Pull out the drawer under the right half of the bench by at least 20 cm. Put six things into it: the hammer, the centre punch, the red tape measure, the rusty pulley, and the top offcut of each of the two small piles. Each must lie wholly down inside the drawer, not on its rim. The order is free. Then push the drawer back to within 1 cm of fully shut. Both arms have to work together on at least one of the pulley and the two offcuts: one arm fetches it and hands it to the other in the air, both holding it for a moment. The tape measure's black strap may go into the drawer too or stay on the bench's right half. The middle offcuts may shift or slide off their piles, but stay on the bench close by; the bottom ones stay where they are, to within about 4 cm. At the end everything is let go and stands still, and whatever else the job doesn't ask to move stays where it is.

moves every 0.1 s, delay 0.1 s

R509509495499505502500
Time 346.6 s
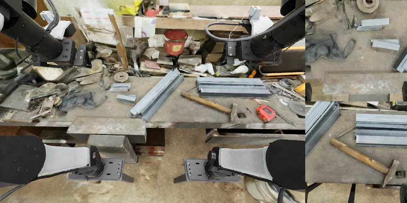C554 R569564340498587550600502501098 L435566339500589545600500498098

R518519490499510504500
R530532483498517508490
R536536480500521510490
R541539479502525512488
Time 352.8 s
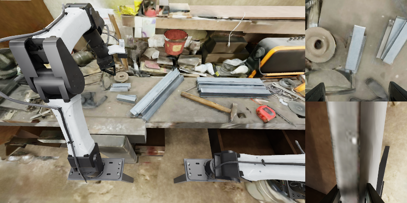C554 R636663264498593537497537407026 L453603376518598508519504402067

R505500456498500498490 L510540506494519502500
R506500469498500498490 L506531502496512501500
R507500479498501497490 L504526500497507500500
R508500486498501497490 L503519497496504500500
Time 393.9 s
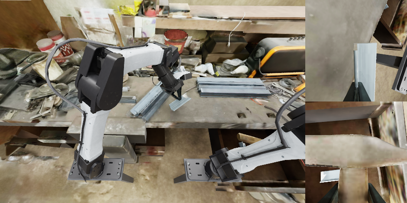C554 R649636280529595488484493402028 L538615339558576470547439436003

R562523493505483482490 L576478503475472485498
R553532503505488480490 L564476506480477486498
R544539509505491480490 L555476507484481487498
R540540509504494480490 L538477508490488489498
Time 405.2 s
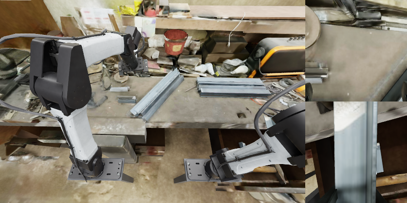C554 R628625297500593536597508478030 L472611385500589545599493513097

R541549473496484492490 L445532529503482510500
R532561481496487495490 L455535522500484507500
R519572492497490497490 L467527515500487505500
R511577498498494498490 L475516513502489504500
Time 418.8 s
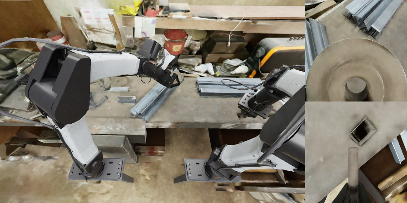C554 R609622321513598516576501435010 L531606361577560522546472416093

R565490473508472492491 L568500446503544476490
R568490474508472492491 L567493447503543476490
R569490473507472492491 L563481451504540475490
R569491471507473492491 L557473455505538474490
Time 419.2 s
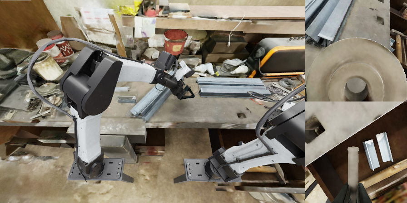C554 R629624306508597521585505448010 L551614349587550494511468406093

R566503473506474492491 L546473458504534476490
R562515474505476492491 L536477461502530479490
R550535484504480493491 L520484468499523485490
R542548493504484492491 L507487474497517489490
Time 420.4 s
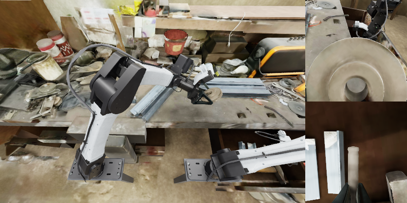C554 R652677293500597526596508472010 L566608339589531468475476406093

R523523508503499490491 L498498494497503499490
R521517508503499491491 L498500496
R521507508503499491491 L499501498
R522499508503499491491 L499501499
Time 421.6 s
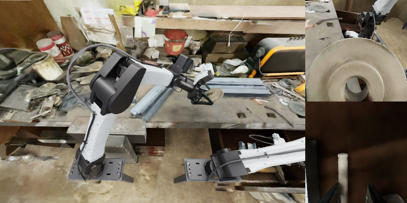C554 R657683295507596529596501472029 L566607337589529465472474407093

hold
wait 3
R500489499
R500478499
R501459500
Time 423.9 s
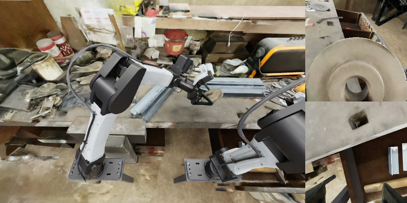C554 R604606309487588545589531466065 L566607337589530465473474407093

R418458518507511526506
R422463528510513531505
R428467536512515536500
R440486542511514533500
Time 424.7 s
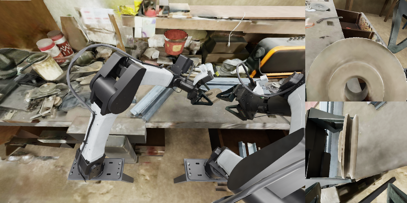C554 R567600327457570558563569464071 L566608337589530465473474407093

R500512529504508501500
R505506520504507499479
R508502513503506498479
R509501507502505497489
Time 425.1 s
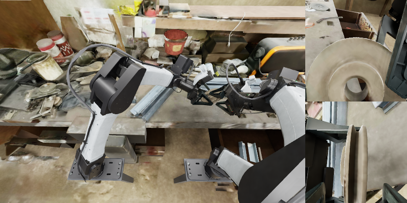C554 R566602333457567561559572463051 L566608337589530465473474407093

R507502504501504497500
R506503502500503497500
R505503501500503497500
R504502500500502498479
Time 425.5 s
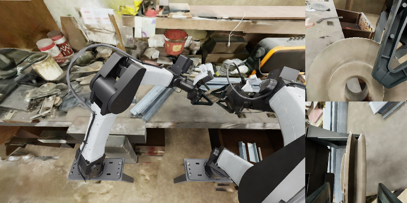C554 R567603334459567562559571462051 L566608337589530465473474407093

R503501500501501498479
R502500500501500499489
hold
hold
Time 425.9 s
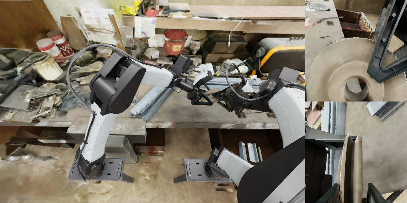C554 R567603334460567563560571462030 L566608337589530465473474407093

hold
R500500500500500499469
R500500500500500499469
R502501500499500499477
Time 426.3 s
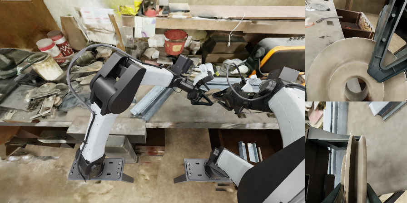C554 R567602334459566563559572463023 L566608337589530465473473407093

R503501499499501499477
R502501500499501499477
hold
hold
R502501500
R502501500
R502501500
R502501499
R502501500
R502501500
hold
R502501500
R502501500
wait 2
L500499500501500500514
L500499500501500500506
L500499500500500500505
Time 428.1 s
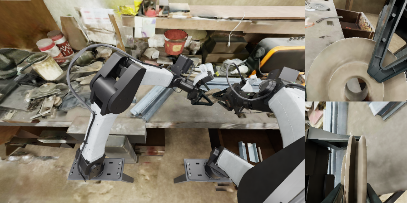C554 R568605333464571561561567458024 L566605337590528465472476407098

R495492504505497503490 L500507499
R490481510511495506490 L500525499496499507500
R489479512512494507490 L499534499494498509500
R488479512512494507490 L492531502494498509500
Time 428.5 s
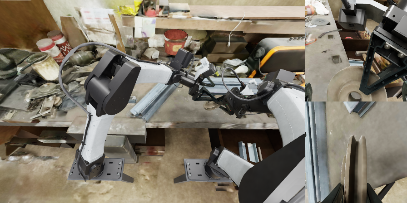C554 R570608331468576557562562452024 L566599337590525465469480407098

R488479511512494506490 L485527506495498508500
R488480511512494506490 L471518511495498507500
R489482509510494506490 L460509515496498506500
R498485506508499505490 L448499511491493510500
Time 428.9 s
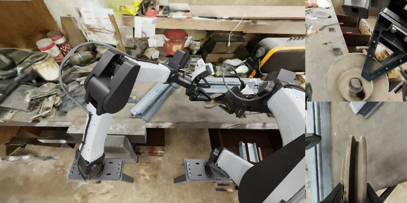C554 R569607333465572560561566456024 L560603342590529467473476407098

R508490502506504505490 L442486503487488514500
R525497496503512505490 L446477492484483518500
R536503491501518505490 L454476489483480522500
R545511481500523506490 L460486489479477525500
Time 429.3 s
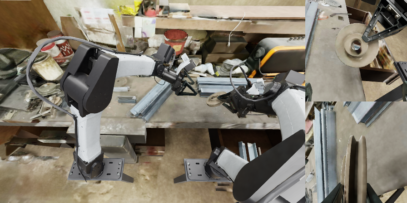C554 R577605332471569566554569452024 L544595343590536476490464407098

R549519474499525507490 L461498490475474528500
R545530463499525509490 L459505490473472531500
R538538456499523511490 L456505491473471531500
R527542450501520512490 L456501491475471530500
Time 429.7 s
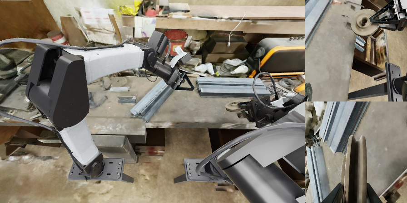C554 R598610321494569572534569436024 L534591340584553487521447418098

R520542449503517512490 L458495493477472528500
R513548455506513511490 L461493494480475525500
R507555462507510510490 L464494493482477523500
R497564477507505508490 L467498492484481520500
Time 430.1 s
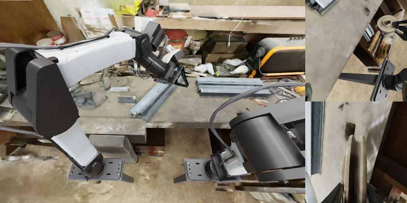C554 R611625302507570571512570430024 L525588339573568493550441437098

R491568488507502507490 L471499491487484518500
R485566501508499505490 L478500493491489513500
R484562507508499505490 L484500495495492509500
R484552510507499503490 L488500497497495506500
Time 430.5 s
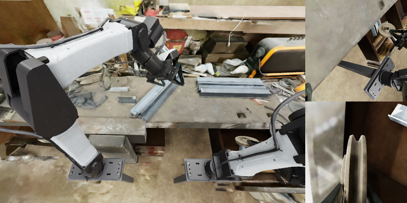C554 R612648297506570571508570429024 L520588337565576493563441449098

R484543510507499503490 L490499498499496504500
R483531510507500504490 L492497499500497503500
R479525510508500506490 L493497499500497503500
R475513510508500508490 L494497499500498502500
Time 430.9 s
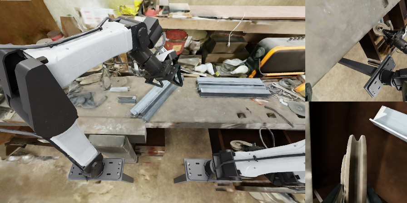C554 R615661297510570570512569429024 L519588337563577493565442451098

R472505511508500510490 L496498500
R470499511508500511490 L498499500
R468499511508500512490
R466499511508500514490
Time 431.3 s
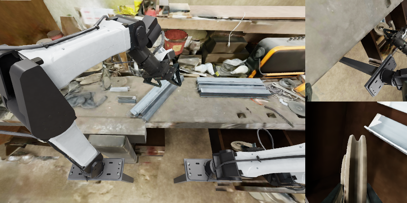C554 R617662297513569571515569429024 L517587337562578494567443452098

R464499511508500515490
R466500510507500514490
R473500507505500512490
R483500505503500509490
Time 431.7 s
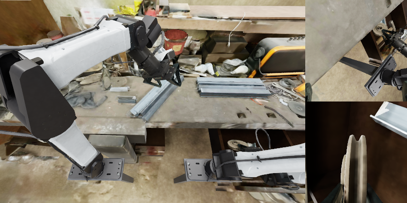C554 R610662299508567574510573433024 L517587337562578494567443452098

R492499503502500505490
R496499501
hold
hold
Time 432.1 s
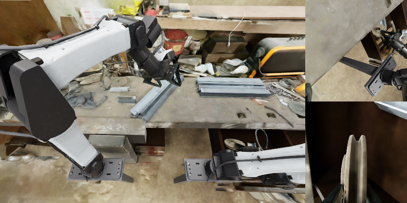C554 R608662300505566575507575434024 L517587337562578494567443452098

hold
hold
hold
hold
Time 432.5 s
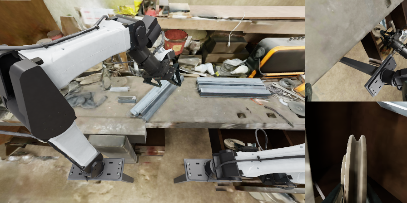C554 R608662300505566575506575434024 L517587337562578494567443452098

R501507500
R501514500
R502520500
R505522499499500497490
R508520499499500495490
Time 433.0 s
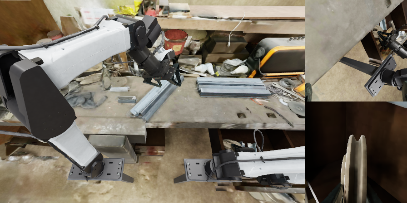C554 R606667300502565576503576434024 L517587337562578494567443452098

R509519499499500494490
R508512499499500495527
R507506499499500496527
R506501499499500496522
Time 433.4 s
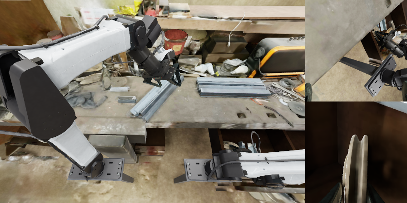C554 R607671301504563578505577437049 L517587337562578494567443452098

R503505496496500498500
R502506495495500498500
R502507495494500498500
R501507495495500499540
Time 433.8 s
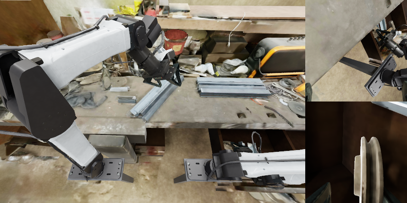C554 R608670301504562578506578438049 L517587337562578494567443452098

R500506495495500500540
R499506495495500500529
R498506496495500501509
R498505496496500501500
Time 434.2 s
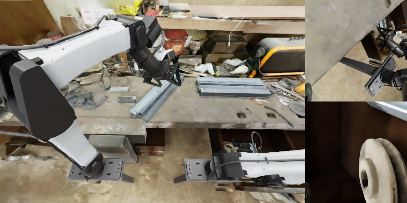C554 R609671300505564577507576436097 L517587337562578494567443452098

R499504497497500501500
R499502498
hold
R500496492
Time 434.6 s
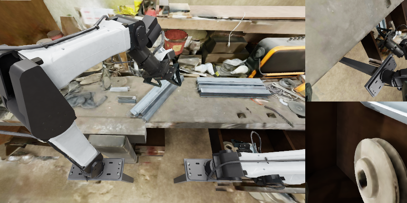C554 R609672300505566575507575434097 L517587337562578494567443452098

R500492485
R502477480495496497500
R505461478491491494500
R507443478484484488500
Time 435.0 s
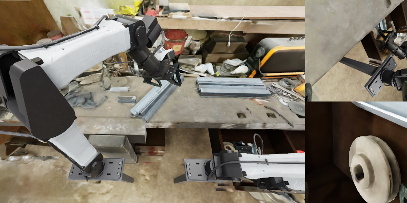C554 R611667295507568573510572431098 L517587337562578494567443452098

R504438475477480488500
R503450462475477488485
R506463450475474488485
R510485438478472488474
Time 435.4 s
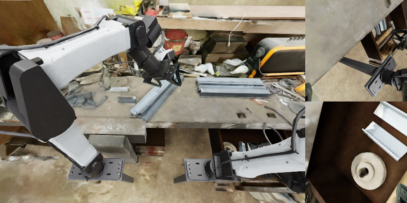C554 R620647285513580558540550423083 L517587337563578494567443452098

R514497430481470487482
R518503429483467484473
R522506430485465483481
R525505432486464481472
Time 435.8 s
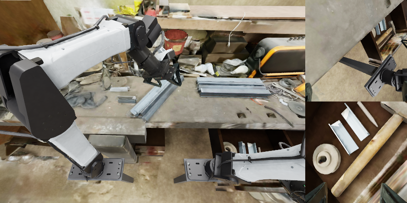C554 R630646262516587547565527428048 L518587337563578494567443452098

R528505432486464480481
R521521448489470484483
R513537464491475488492
R502548485495483495500
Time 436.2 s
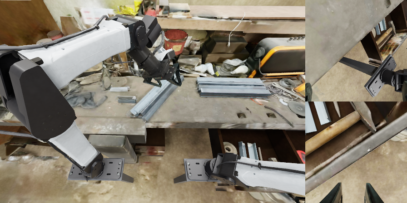C554 R640651243522588542585504447022 L518587337563578494567443452098

R500548495496489497500
R502537496496495497500
R502529496496497498500
R501518497497498499500
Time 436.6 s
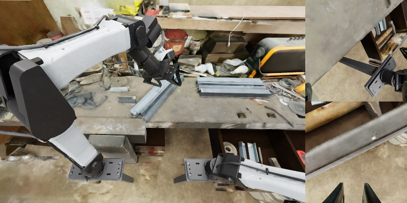C554 R640664243521588543589501454022 L518587337563578494567443452098

R499511498
R498506499
R496505500
R495505501500500503500
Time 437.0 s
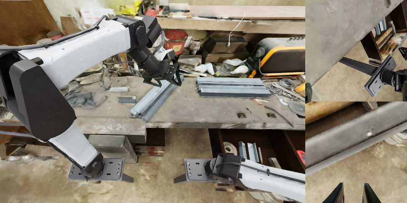C554 R642666242523588541589498455022 L518587337563578494567443452098

R494505502500500504500
R494505502500500503500
R495504502500500503500
R496503501
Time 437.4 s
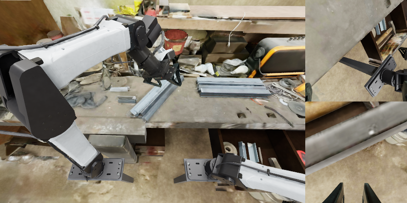C554 R641667242522589541589499455022 L518587337563578494567443452098

R497501501
hold
hold
hold
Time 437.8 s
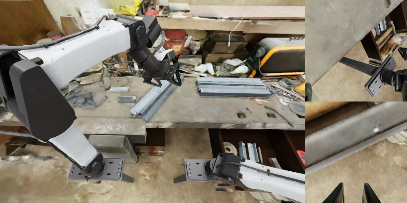C554 R641667242521589541589500455022 L518587337563578494567443452098

R499499508
R500499516
R502499523
R507496524
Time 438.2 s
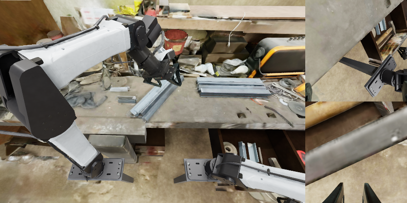C554 R637669248516589544590505457022 L518587337563578494567443452098

R513493527500500495500
R512490541505498494500
R512490557510495494500
R511489568514493493500
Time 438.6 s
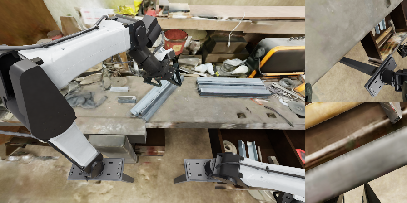C554 R639670252517591538591500458022 L518587337563578494567443452098

R511488572516492493500
R510487573518493493500
R509486571518494494500
R509485570519494494500
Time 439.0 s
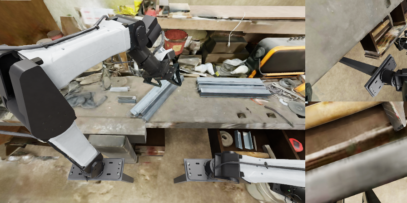C554 R639671269516589544594500466022 L518587337563578494567443452098

R509484571520494494500
R509483573521493494500
R509483572521494494500
R508483570521494494500
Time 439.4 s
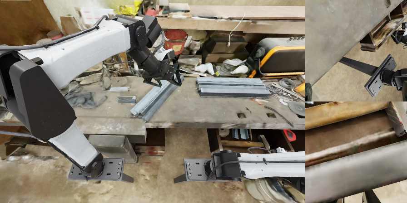C554 R640671284514586548596500473022 L518587337563578494567443452098

R508483565521496495500
R508483560520497496500
R508482555518498496500
R506483552517498497500
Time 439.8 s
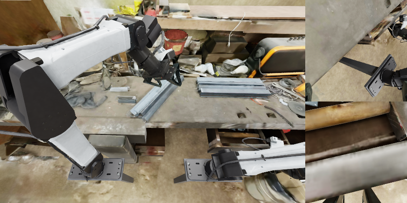C554 R640671296514584552597499475022 L518587337563578494567443452098

R506483548516498497500
R506483546515498497500
R506483538515498497500
R506483531514497497500
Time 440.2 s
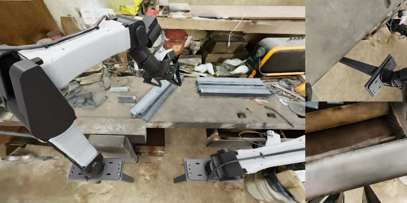C554 R640671304515583554596500474022 L518587337563578494567443452098

R506484525513497497500
R506484522513497497500
R506484522513497496500
R506484522513496496500
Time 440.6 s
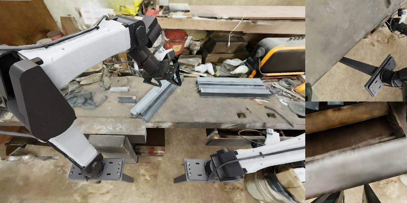C554 R640671304515583555596501472022 L518587337563578494567443452098

R506484522513496496500
R506485521512496496500
R506485520512496496500
R506486517511496496500
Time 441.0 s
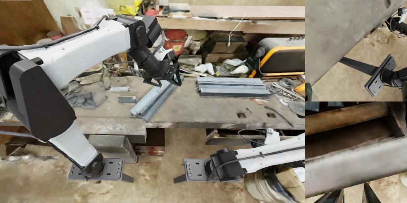C554 R640670307515581557596501473022 L518587337563578494567443452098

R505487513509497497500
R505489510508497497500
R504491508506498498500
R504492507505498498500
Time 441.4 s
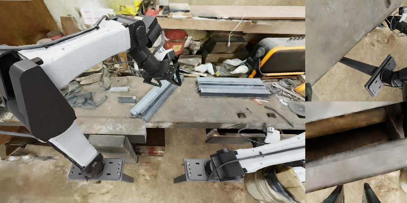C554 R641669308515579560597501474022 L518587337563578494567443452098

R504492507505498498500
R504492507505498498500
R504492507505498498500
R504492507505498498500
R504492507505498498500
R504492507505498498500
R504492507505498498500
R504492507505498498500
R504492507505498498500
R504489500505498498500
R503487493505498498500
R503477482505498498500
R502470472503499498500
R502458467
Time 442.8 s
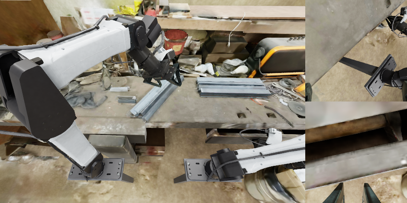C554 R641664308514572568597502478022 L517587337563578494567443452098

R500453465495501500500
R495458468492501503500
R489466471491501505500
R485479473490502508500
